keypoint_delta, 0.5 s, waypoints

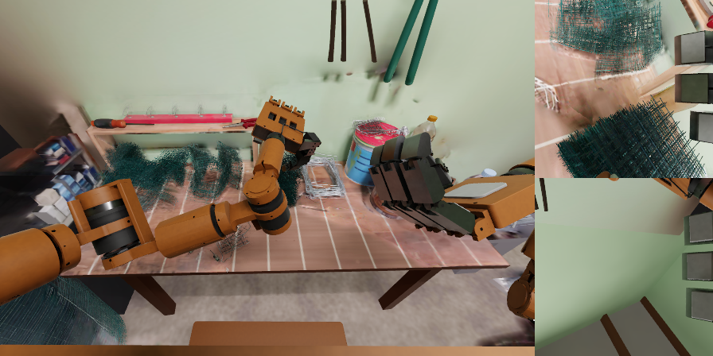R 266 228 334, -30 -54 78, 55 57 61, 70, tips -134 -46 137, -172 -125 131, -150 -155 129, -126 -181 116. L 41 407 524, -24 97 -6, -58 -9 81, 66, tips -130 52 135, -169 137 121, -134 157 126, -105 178 117. Base. Head 0 43. Camera 627, 0 68 73, 100 0 0

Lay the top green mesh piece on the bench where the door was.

R500500500503502503498497497t499499499m500500500r500500500 L497481502501500494496499501i500500500m500500500r499501500 B500500500
